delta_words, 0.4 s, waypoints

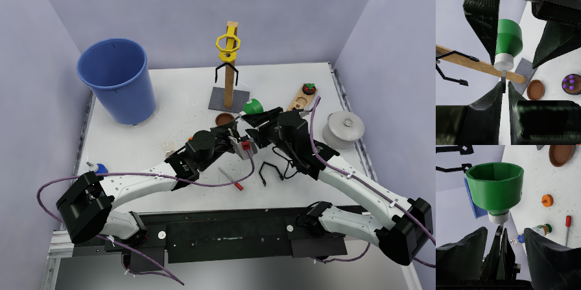R 93 705 452, -44 41 80, 25 91 -32, 52. L 50 703 451, 69 11 72, 36 81 -47, 6. Camera 957, 0 88 47, 100 0 0

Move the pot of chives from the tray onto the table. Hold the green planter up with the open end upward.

R left 12 up 6 away 18 tipaway 2 tipleft 1 close 1 L down 1 tipaway 0 close 6
